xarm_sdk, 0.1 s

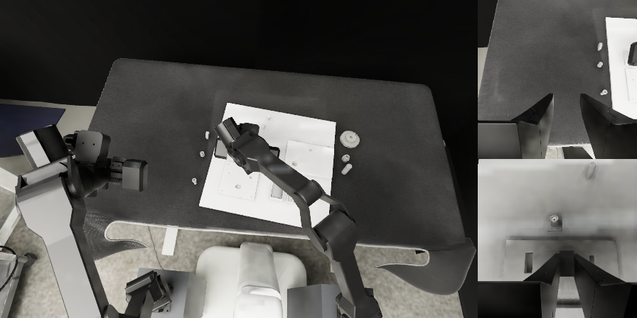R 438 46 34, 52 -7 -85, -12 -99 1, 10. L 266 337 262, 63 -4 -77, -5 -100 1, 25. Camera 19 55 854, 43 2 -90, 8 -100 2
right.set_servo_cartesian([438.5, 45.9, 33.8, 179.6, -31.6, -6.4])
right.set_gripper_position(96)
left.set_servo_cartesian([266.4, 337.1, 261.9, 179.4, -39.4, -2.6])
left.set_gripper_position(243)

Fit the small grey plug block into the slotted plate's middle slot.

right.set_servo_cartesian([438.2, 44.5, 31.0, 179.7, -31.6, -6.4])
right.set_gripper_position(33)
left.set_gripper_position(245)
